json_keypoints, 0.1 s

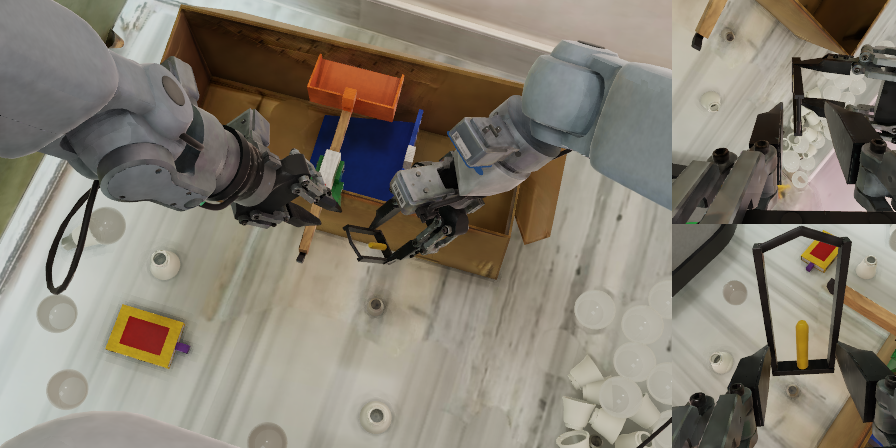R 376 11 309, -43 47 -77, 75 66 -2, 43. L 364 77 396, 18 -49 -85, 57 -65 49, 27. Camera 110 -14 1211, 29 9 -95, 30 -95 0
{"right": {"points": [428.0, -45.4, 400.9, 352.1, -9.5, 309.5, 399.6, 32.0, 308.1]}, "left": {"points": [343.0, 136.5, 498.2, 377.5, 62.1, 407.5, 350.4, 92.9, 384.2]}}

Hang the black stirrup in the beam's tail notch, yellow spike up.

{"right": {"points": [429.6, -44.9, 401.7, 358.8, -4.1, 310.3, 396.5, 28.6, 309.4]}, "left": {"points": [343.0, 136.7, 498.1, 377.8, 62.0, 407.7, 350.3, 93.2, 384.0]}}
